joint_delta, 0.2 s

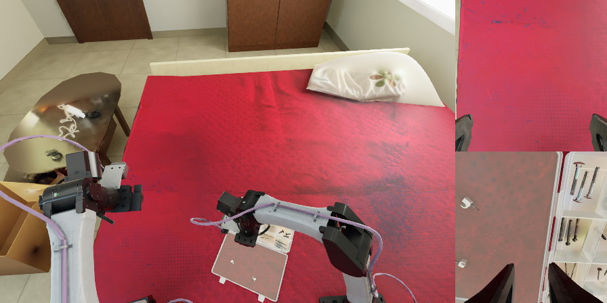R joints 54 115 88 -63 0 -14, 220 -4 87, -1 -1 -100, 93 -37 -1, 25. L joints 13 75 91 -80 7 11, 273 353 317, 46 -1 -89, 0 -100 1, 90. Camera -67 56 907, 64 -1 -76, -6 -100 -3

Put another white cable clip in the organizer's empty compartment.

R538514528482503394501
